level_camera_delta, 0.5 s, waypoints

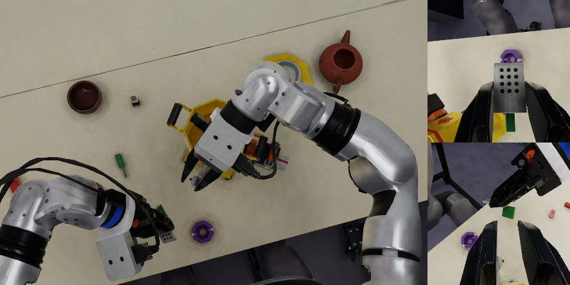R -29 628 83, -56 49 -67, -81 -15 56, 18. L -80 698 18, 56 80 -21, -83 51 -23, 25. Camera 833, 0 98 21, 100 0 0

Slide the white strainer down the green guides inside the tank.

R500500498500499501499 L503468505530561547475
